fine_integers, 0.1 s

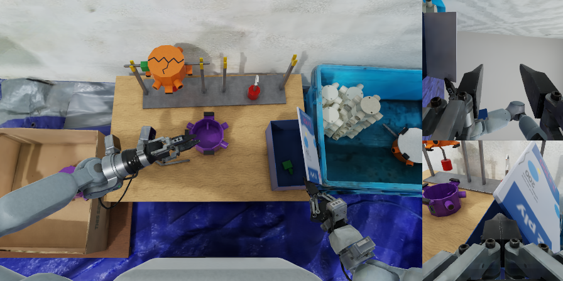R 273 -252 346, 87 37 -32, 39 -92 0, 0. L 364 56 446, 28 -94 17, 6 19 98, 38. Camera 143 1 1184, 28 1 -96, 0 -100 -2
27295,-25203,34608,-23314,-4752,-16701,0,36411,5615,44646,13766,2858,1453,3787

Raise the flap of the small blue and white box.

27789,-28002,37031,-23214,-4675,-16890,0,36406,5623,44637,13774,2866,1455,3768
